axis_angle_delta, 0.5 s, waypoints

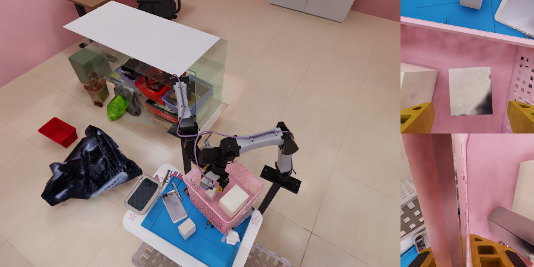R 210 -57 124, 18 61 -77, 25 73 64, 2. L 292 37 170, 41 -1 -91, -8 -100 -3, 62. Camera 719 213 1182, -52 -30 -80, -49 87 0

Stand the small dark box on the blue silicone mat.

right position: 0.0 0.0 0.0; rotation: 0.01 0.94 0.33 0.1; gripper: 0.0
left position: 1.0 -0.2 -3.2; rotation: -0.66 -0.15 0.74 1.1; gripper: 6.2
